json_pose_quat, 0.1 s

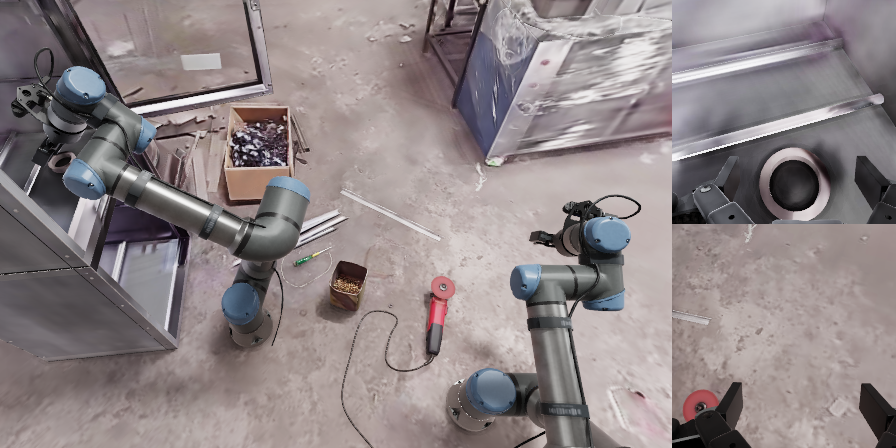R 379 -443 424, 48 -1 -88, -1 -100 1, 88. L 65 843 662, -10 69 -71, 99 15 0, 88. Camera -365 -62 1357, 54 19 -82, 33 -94 0
{"right": {"position": [0.379, -0.443, 0.424], "rotation": [0.004, 0.968, -0.003, 0.250], "gripper": 0.088}, "left": {"position": [0.065, 0.843, 0.662], "rotation": [0.285, -0.604, -0.701, -0.248], "gripper": 0.088}}

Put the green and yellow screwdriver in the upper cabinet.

{"left": {"position": [0.065, 0.844, 0.678], "rotation": [0.285, -0.604, -0.702, -0.247]}}
